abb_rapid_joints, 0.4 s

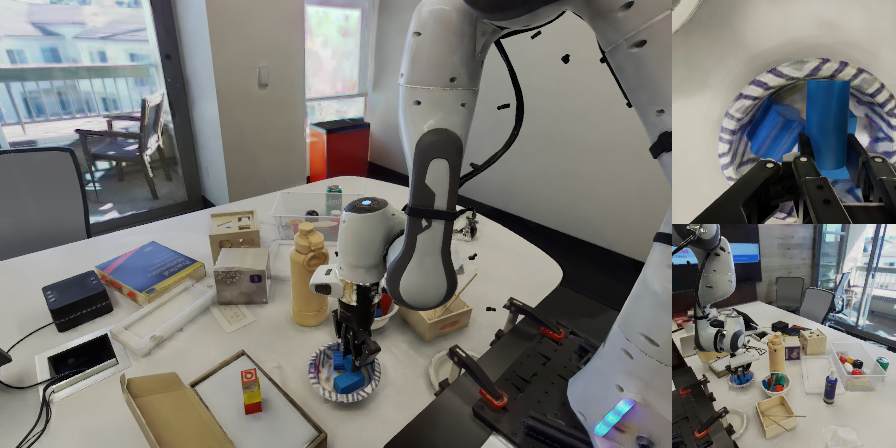R joints 9 40 3 -142 -32 181 -37, 388 154 58, -2 4 -100, -98 18 3, 29. Camera 30 523 648, 66 -58 -47, -65 -76 2
MoveAbsJ [9.2,39.8,3.4,-141.7,-32.0,180.9,-37.0], vmax, fine, tool0;
g_MoveTo 28.8;

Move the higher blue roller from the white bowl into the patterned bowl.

MoveAbsJ [9.2,39.7,3.2,-142.0,-32.2,181.7,-36.9], vmax, fine, tool0;
g_MoveTo 42.7;
